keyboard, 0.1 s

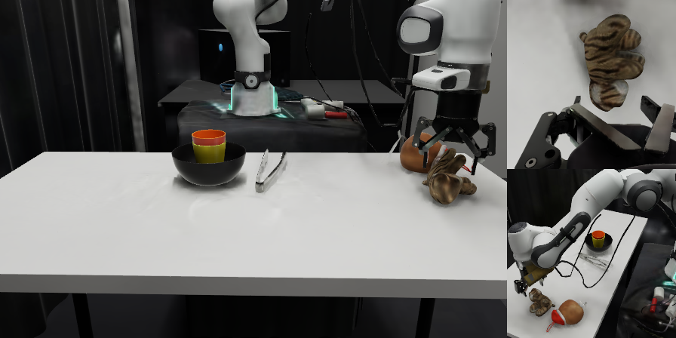R 390 305 813, 0 100 -1, 91 -1 -41, 85. Camera 373, 0 34 94, 100 1 0

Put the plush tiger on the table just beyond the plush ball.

> r23
